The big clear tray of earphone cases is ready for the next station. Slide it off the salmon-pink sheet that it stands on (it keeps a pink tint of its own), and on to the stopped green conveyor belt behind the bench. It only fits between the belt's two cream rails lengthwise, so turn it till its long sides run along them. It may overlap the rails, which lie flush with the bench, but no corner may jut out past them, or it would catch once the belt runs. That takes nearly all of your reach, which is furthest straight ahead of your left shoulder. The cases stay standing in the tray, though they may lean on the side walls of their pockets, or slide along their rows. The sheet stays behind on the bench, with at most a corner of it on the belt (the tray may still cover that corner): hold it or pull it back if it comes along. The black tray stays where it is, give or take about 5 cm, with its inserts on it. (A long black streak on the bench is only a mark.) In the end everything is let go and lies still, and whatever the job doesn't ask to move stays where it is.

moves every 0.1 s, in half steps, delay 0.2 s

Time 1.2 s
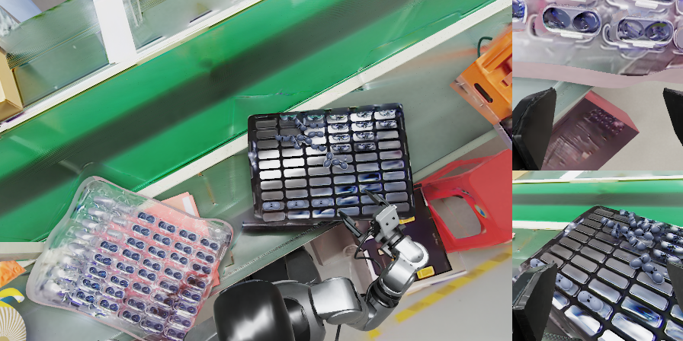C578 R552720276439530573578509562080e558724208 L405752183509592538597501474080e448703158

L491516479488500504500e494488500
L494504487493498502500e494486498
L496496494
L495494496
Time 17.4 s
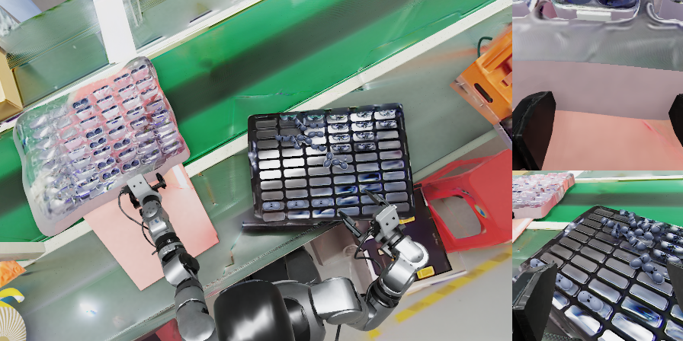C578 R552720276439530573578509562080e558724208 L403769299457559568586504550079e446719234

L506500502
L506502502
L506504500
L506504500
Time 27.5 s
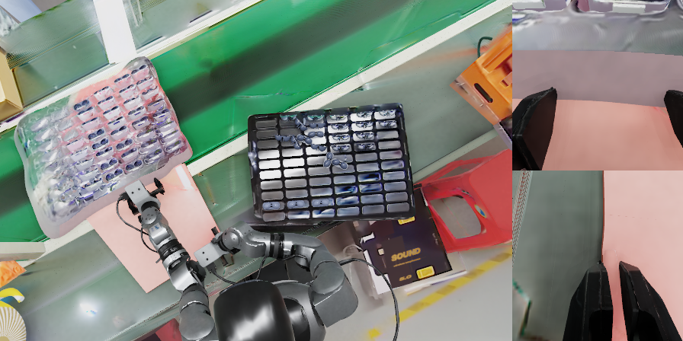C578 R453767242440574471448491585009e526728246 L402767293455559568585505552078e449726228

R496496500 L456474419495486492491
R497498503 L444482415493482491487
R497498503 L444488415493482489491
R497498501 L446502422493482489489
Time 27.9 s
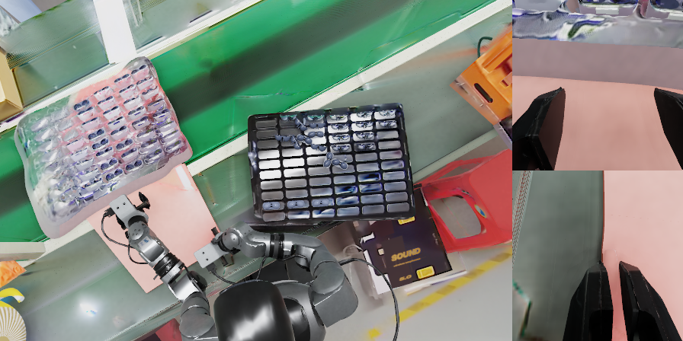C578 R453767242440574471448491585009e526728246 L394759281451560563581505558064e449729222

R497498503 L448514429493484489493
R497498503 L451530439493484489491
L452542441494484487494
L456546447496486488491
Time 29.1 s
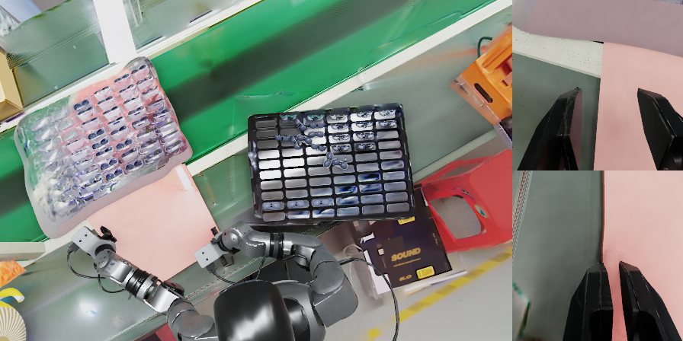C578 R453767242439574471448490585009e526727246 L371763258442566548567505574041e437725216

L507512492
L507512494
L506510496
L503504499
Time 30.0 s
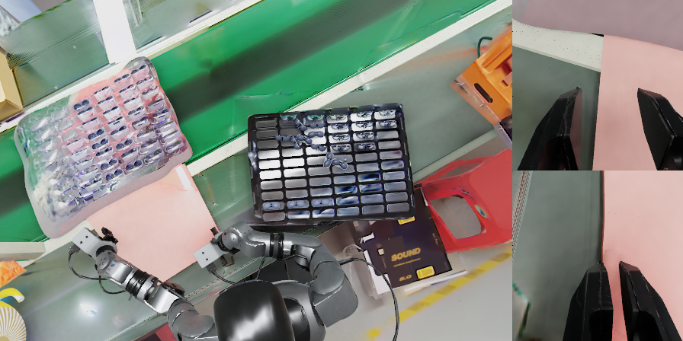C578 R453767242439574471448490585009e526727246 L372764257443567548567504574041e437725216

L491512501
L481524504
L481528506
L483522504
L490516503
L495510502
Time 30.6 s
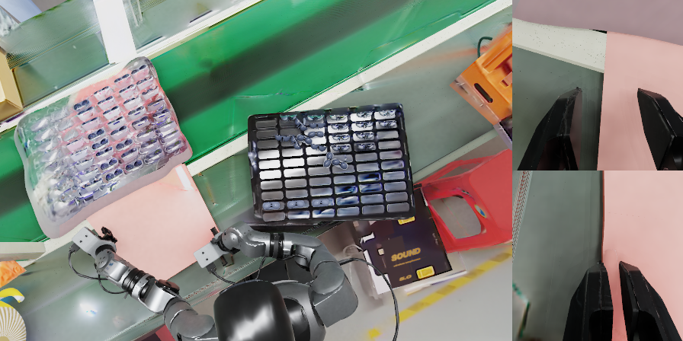C578 R453767242439574471448490585009e526727246 L370768258444568548567503574041e435722217

L497502501499500502460
L498500499499500502460
L497500497497500501474
L497500497497500501489
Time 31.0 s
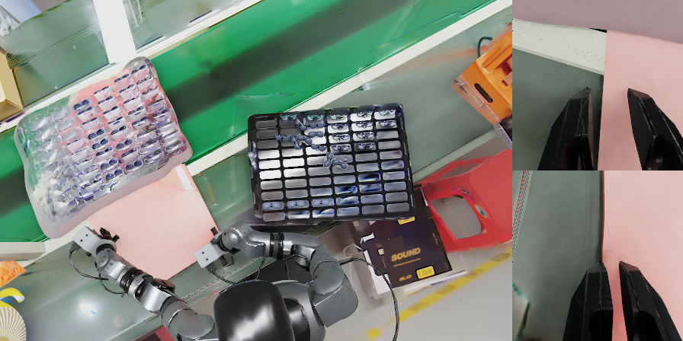C578 R453767242439574471448490585009e526727246 L369770259444567549568503574018e433720218

L499500497497500501490
L498500499499500502490
L498492499496498499490
L497484501493498495490
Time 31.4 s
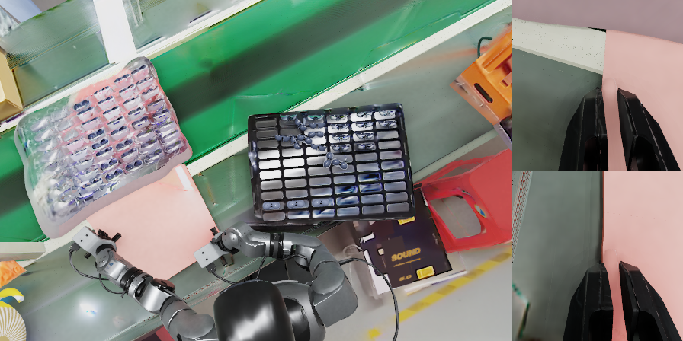C578 R453767242439574471448490585009e526727246 L369770259444567549568503574011e433719218

L497478501492498493490
L499476502492500493490
L499474502492500493490
L499476504492500493490
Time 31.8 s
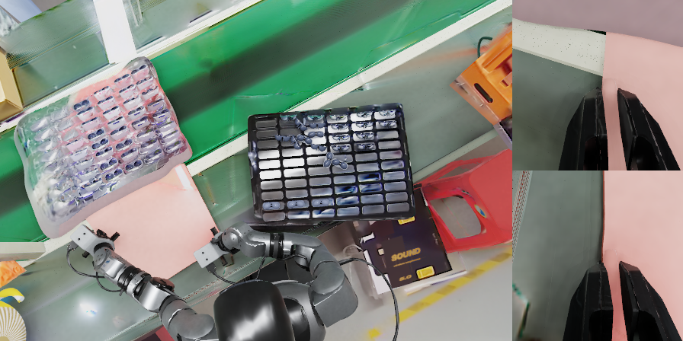C578 R453767242439574471448490585009e526727246 L369768259446570546567503574011e432718219

L501478503492500493490
L501478503492500493490
L501482503496500494490
L500484506498502495490
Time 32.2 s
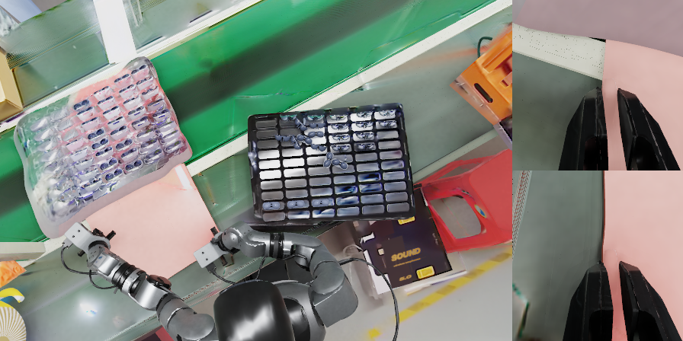C578 R453767242439574471448490585009e526727246 L369764259449575542567504574011e431716221

R505500491 L503484499
R508500486 L507484492
R510500480 L507480488502502501490
R510502480 L508478490
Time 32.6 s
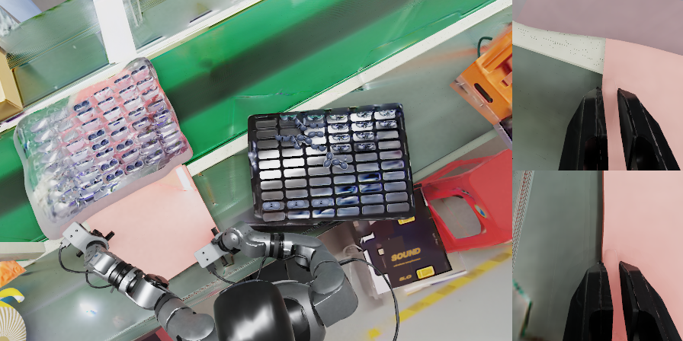C578 R453767241440574471448491585009e526728245 L369763257451578539567504574011e430715221

R511502483 L510480491502502501490
R511504483 L511480489502502501490
R511502483 L509480488
R509502482 L509482488502500501490
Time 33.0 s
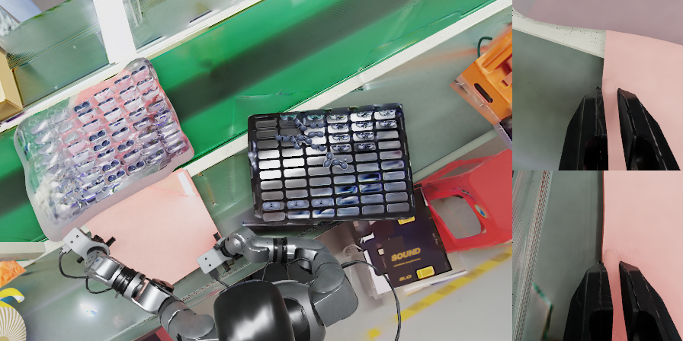C578 R455767237440574470448492585009e528729244 L371761253452579538567504574010e432719218

R507502488 L507484494
R505502491 L505486498502502501490
R502500494 L502490501
R501500496 L499492502
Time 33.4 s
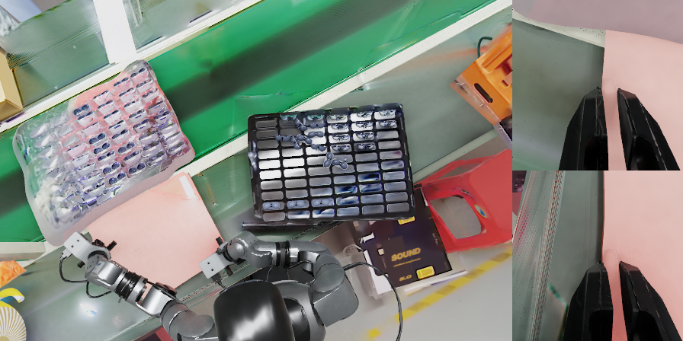C578 R457767235440574470448491585009e529730242 L373760251452579538566504575010e433721216

L499492504
L499492504
L499492504
L499492504
L499494504
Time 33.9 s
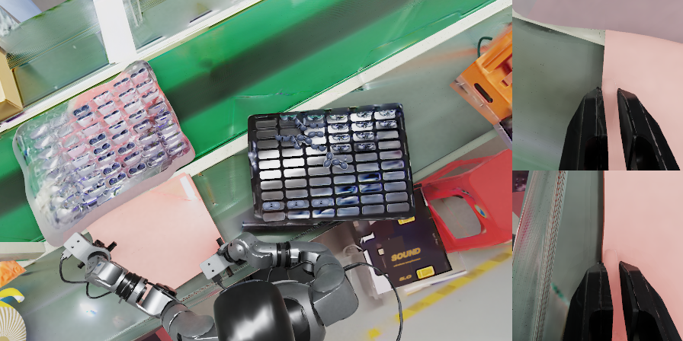C578 R457767234440574471448491585009e530730242 L373760250452579538567504574010e433721215

L499494504
L499496504
L499496504
L499498504
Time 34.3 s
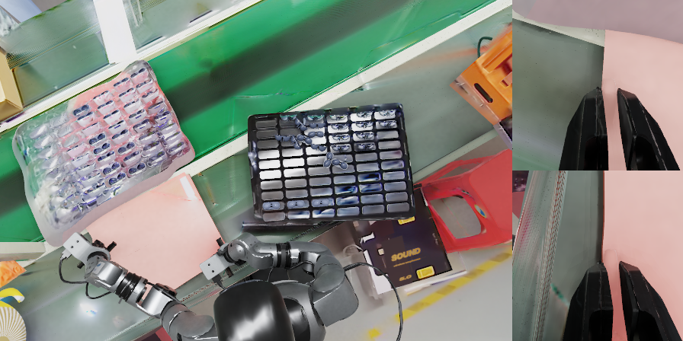C578 R457767234439574471448491585009e530730242 L373759250452579538567504574010e433721215

hold
hold
hold
hold
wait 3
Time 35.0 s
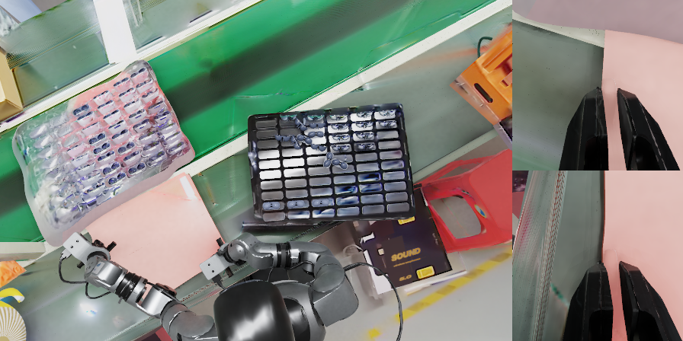C578 R457767234439574471448490585009e530730242 L373759251452579539567504574010e433721215

hold
hold
hold
hold
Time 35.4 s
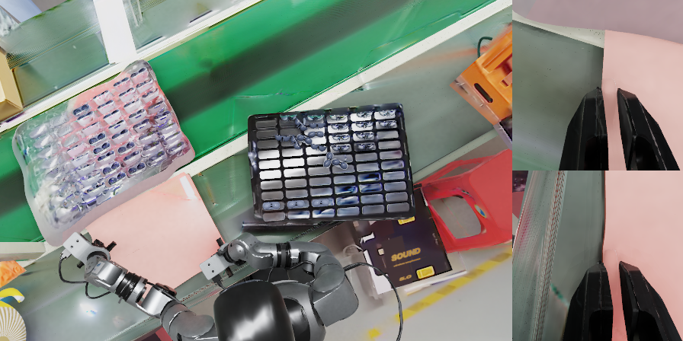C578 R457767234439574471448490585009e530730242 L373759251452579539567504574010e433721215

hold
R508502490495498496491 L507496492499500497490
R515502482490496492491 L513494483
R520500475486496491491 L519492477497500497490
R521500474485494490491 L519494473
R522502470485494490491 L521502472
R527506469485494488491 L525512469
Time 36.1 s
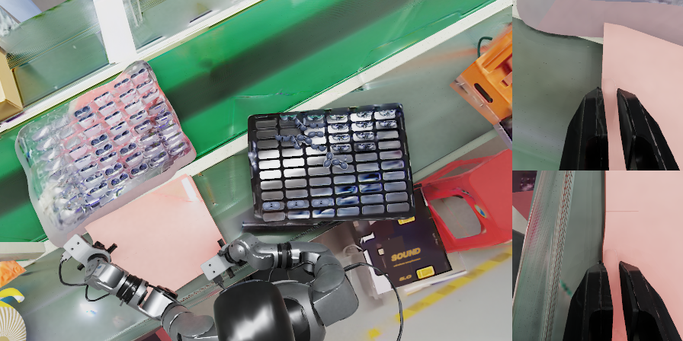C578 R458767233441575468447494585009e530730242 L375757249453579539568504574010e434723213

R525506469490494492491 L523518472500498500490
R525506469493494495491 L521524472502498501490
R522506470495494496491 L517530472505496504490
R518504470496494499491 L514530473507496505490
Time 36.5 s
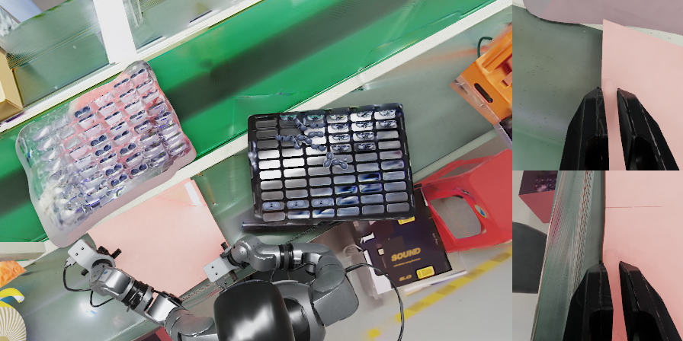C578 R462768229445575464446501584009e531730241 L378758245452579540568505573010e436726209

R514504473496494499491 L511534476508496507490
R512504475496494499491 L508536479510496508490
R510504478496494499491 L506536483510496508490
R510504478494494498491 L506536483508498507490
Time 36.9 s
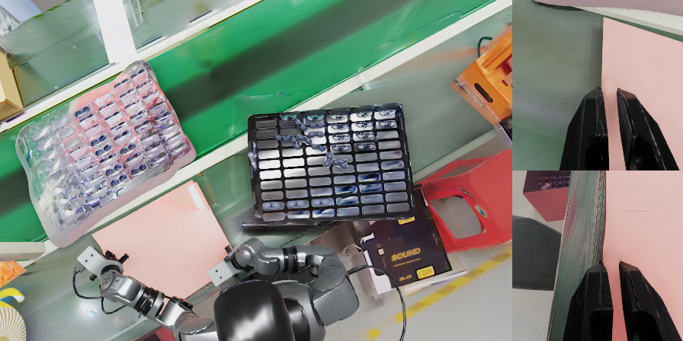C578 R464768227445576464446501584009e534731240 L380762243449574543568504573010e442730206

R510504478494494498491 L504532482504498506490
R510504478494494498491 L504528484503496503490
R510504480494494498491 L505520487
R509504482494494498491 L505516487
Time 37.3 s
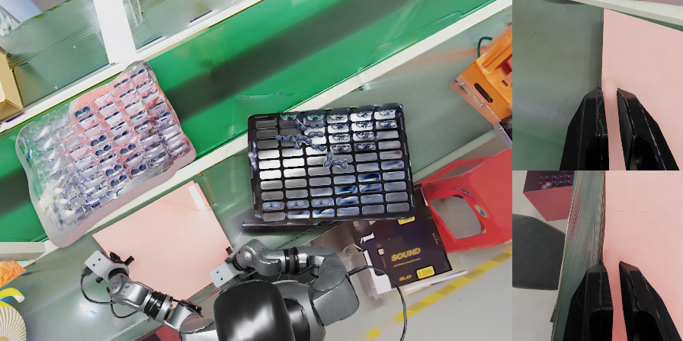C578 R465769226445576464446501584009e534731239 L381766242445568548568504573010e447733204

R507504481494494498491 L505514487
R507504481494494498491 L505514487
R508504479493494497491 L505514487
R509504482495496496491 L505514487
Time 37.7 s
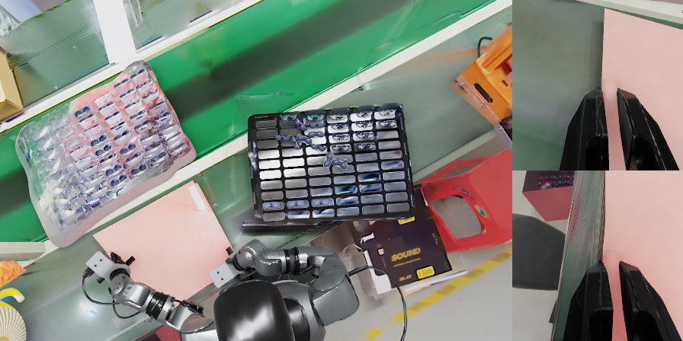C578 R465769226445575464446500584009e535731239 L381767242444567548568504573010e448734203

R506502485495496496491 L504510491
R504500489 L502506494
R503498493
R500498494
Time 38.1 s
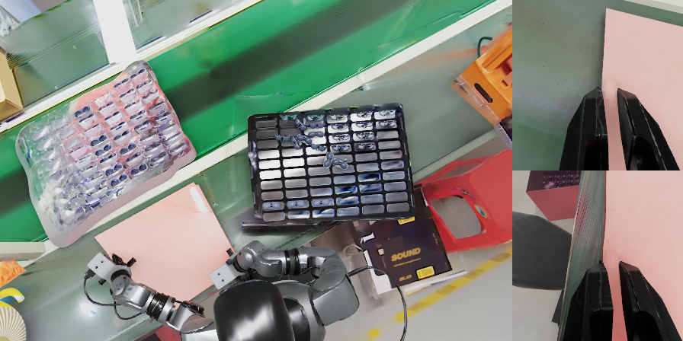C578 R466769225446576463445502583009e535731239 L382769240444569547567504574010e448734203

R500498496
hold
hold
hold
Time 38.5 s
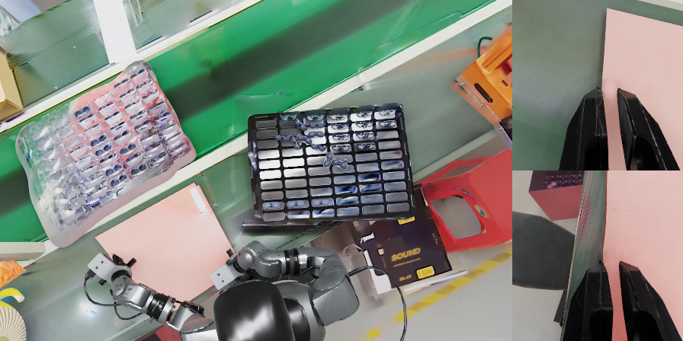C578 R466769224447576462444503583009e535731239 L382769240444569547567504574010e448734203

R501498498499500502518 L500498500500500500517
R500498500499500502518 L500498500500500500517
R496500516506506502530 L498496499499500502529
R491500531509510504519 L502500494498502499519
R498480529508508501514 L506482502498502499516
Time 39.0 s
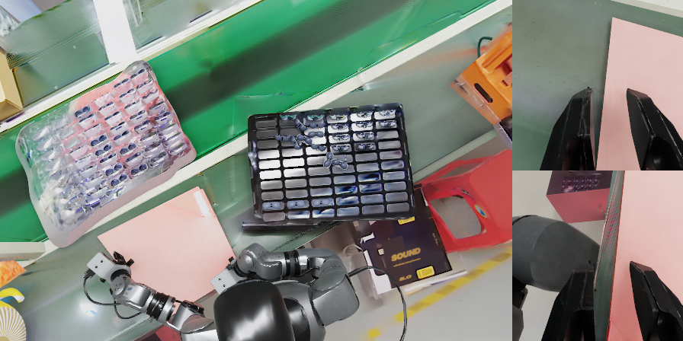C578 R467769220450574455440508580030e535731238 L381768241444568547567504574029e448734203

R503464525506506500506 L510464512499502497508
R514452526504506501509 L523462534500506500513
R523452530501510503507 L538470553500512500510
R533452542500516506509 L552486573502518501515
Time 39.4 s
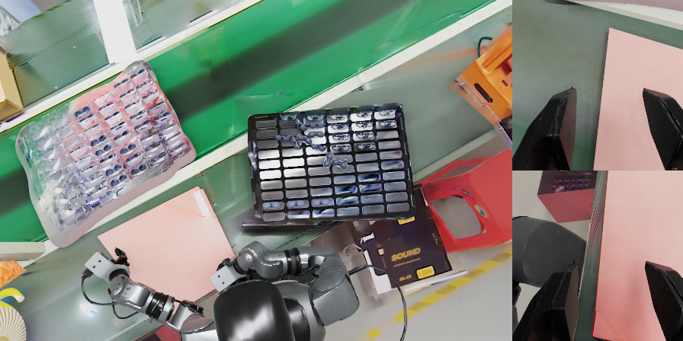C578 R467765223448575459443505582049e536731240 L382764242444567548567503574051e448734204

R539450551499520508506 L560494585502520501511
R545450556499522508509 L564500590502522501515
R545448556498522510507 L562500592501522503511
R545448556498524510510 L552512588501522503506
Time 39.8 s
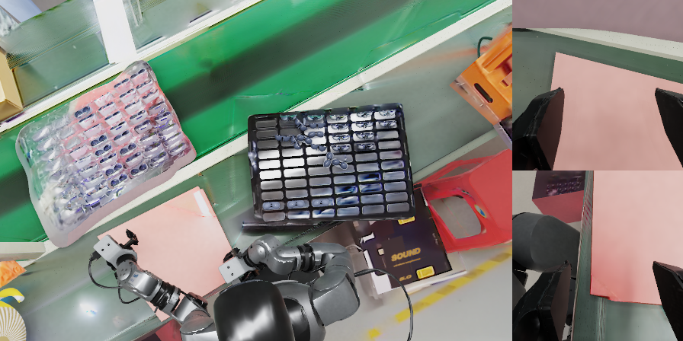C578 R473757230442573464450504587061e542729241 L390760256449566555574501567070e450734209

R545448557499524508507 L545524585501522503500
R545450557499522508509 L536534580501520503500
R545456556499522508507 L532536578502518501500
R537466544500518506505 L523532569502514501500
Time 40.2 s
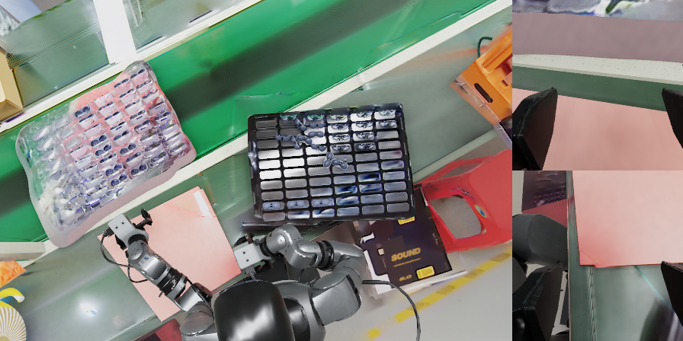C578 R481748239434570471462503592073e551727240 L397762271454563562581501558078e452733215

R525472535500512504500 L516528559502510501500
R514486520501506503500 L506518547502508501500
R508496512 L498512540502504501500
R504500506 L495508530
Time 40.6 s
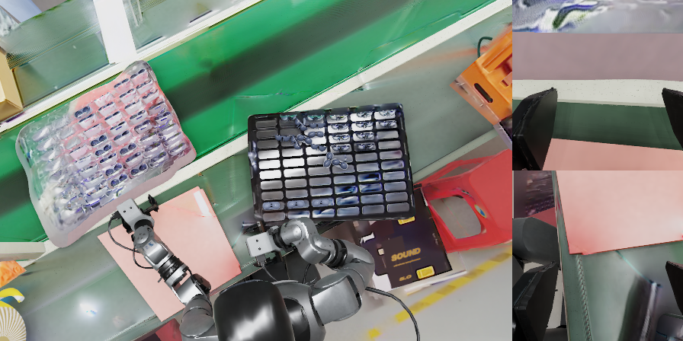C578 R487743246429567476470503595079e555725239 L399766282457562566585502553078e451731220

R504500506 L495506526502502501500
R504502506 L492504521
R504502506 L492502521504502501500
R503502503 L492502522
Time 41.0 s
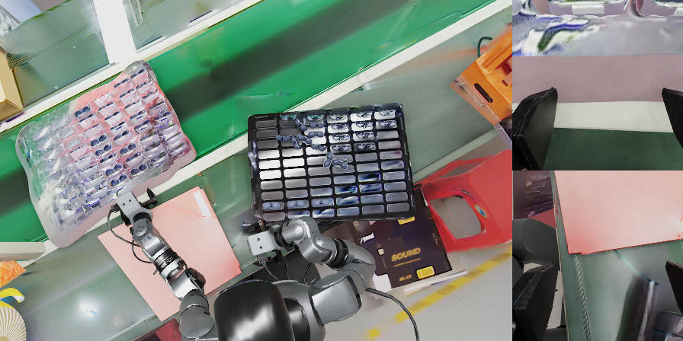C578 R487742246429566477471503596079e556725238 L397768286457561567585502552078e448728224

L491498524
L493496525
L493498523504504500500
L497498520
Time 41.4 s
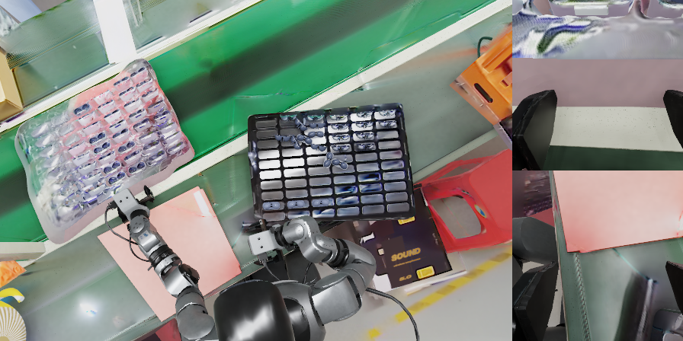C578 R488742247429567477471502596079e556725238 L395768289457560567585503552078e445724227

L500498517
L506498513
L507496511
L507494511
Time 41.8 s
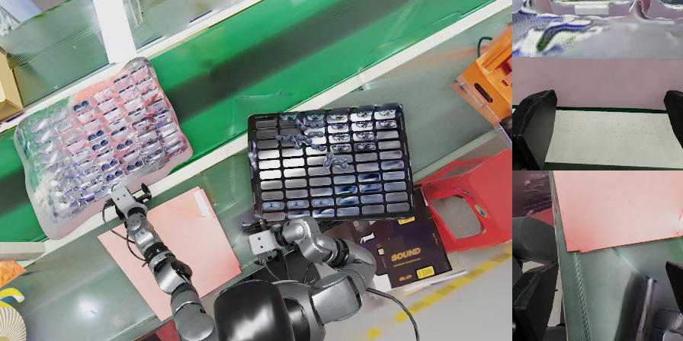C578 R488742247429567477471502596079e556725238 L393769291457559568585502552078e442721229

L507494511
L507494511
L505494508
L503494508
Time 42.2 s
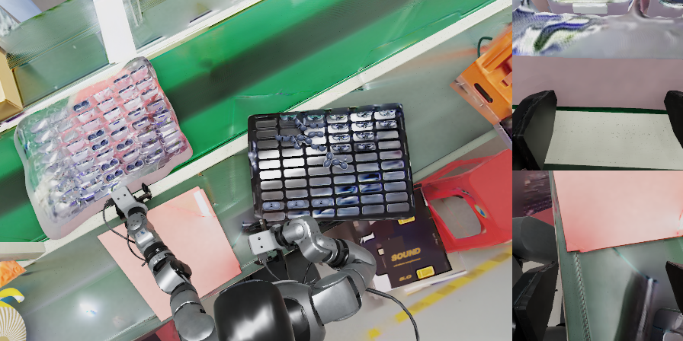C578 R488742247429567477471503596079e556725238 L393769291457559568585502552078e442720229

L502494505
L502496505
hold
hold
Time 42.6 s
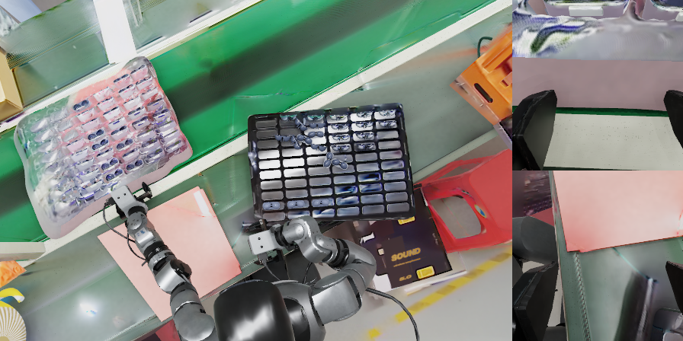C578 R488742247429567477471503596079e556725238 L393768292458559569586501552078e442720230

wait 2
L512490473
L524478447
L521448422
L511424419
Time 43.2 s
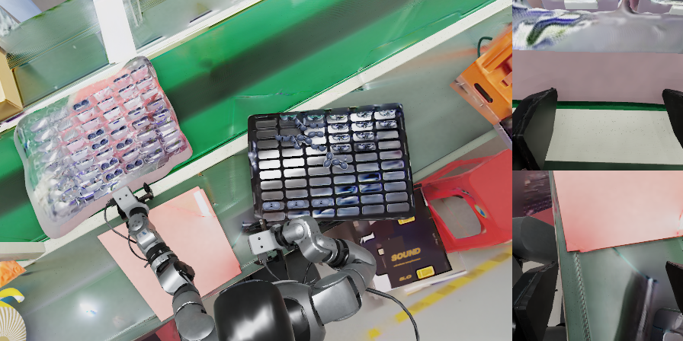C578 R488742247429567477471503596079e556725238 L396769289459559569586501551078e444723227

L516420418
L517424416
L513444432
L510462446
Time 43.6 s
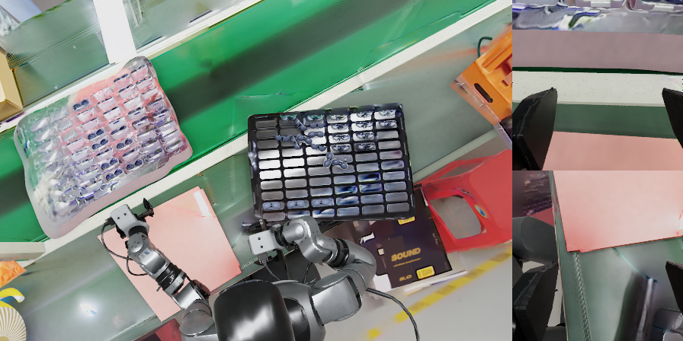C578 R488742247429567477471503596079e556725238 L399757276458558570586500551078e451733215

L502486467
L497500475496496500500
L496510483496496500500
L496512483494496500500
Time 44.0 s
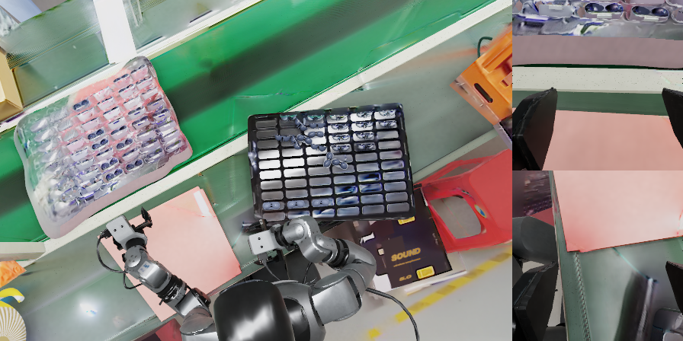C578 R488742247429567477471503596079e556725238 L401749270458556571586500551078e451734211

L495512485494496500500
L495512485494496500500
L496508488
L497506492
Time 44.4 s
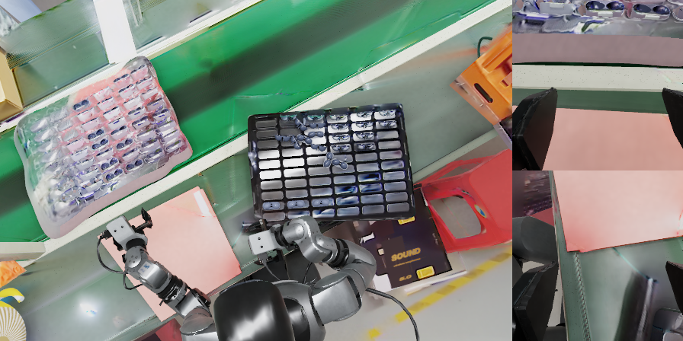C578 R488742247429567477471503596079e556725238 L401749269458557571586500551078e451734211

L498502495
hold
hold
hold
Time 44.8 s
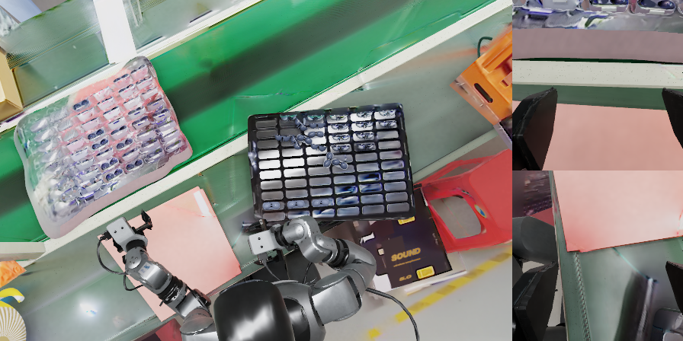C578 R488742247429567477471503596079e556725238 L400750268457558569586501552078e451734210

hold
hold
hold
hold
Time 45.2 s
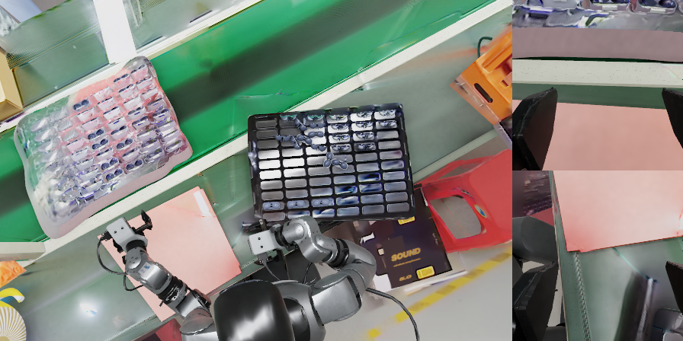C578 R488742247429567477471503596079e556725238 L400750268457558569586501552078e451734210

hold
hold
hold
hold
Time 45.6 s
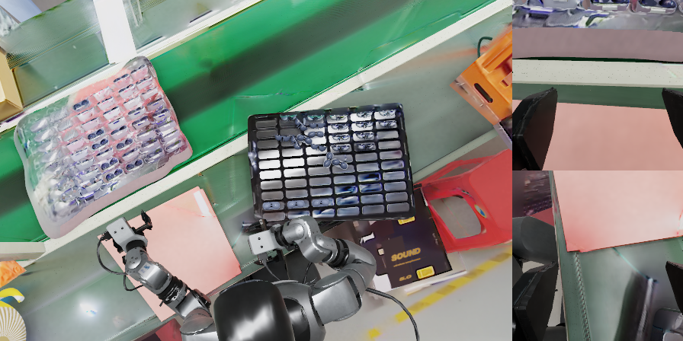C578 R488742247429567477471503596079e556725238 L400750268457558569586501552078e451734210

hold
hold
hold
hold
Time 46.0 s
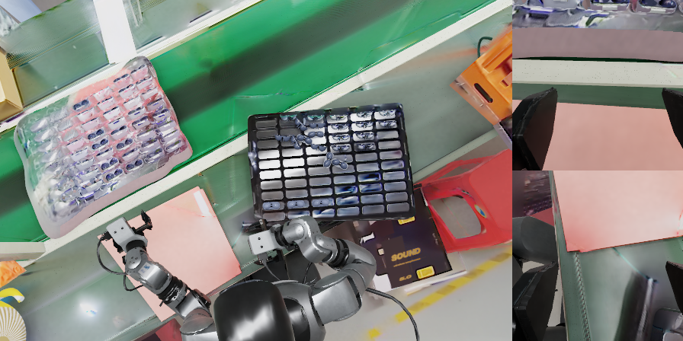C578 R488742247429567477471503596079e556725238 L400750268457558569586501552078e451734210

done
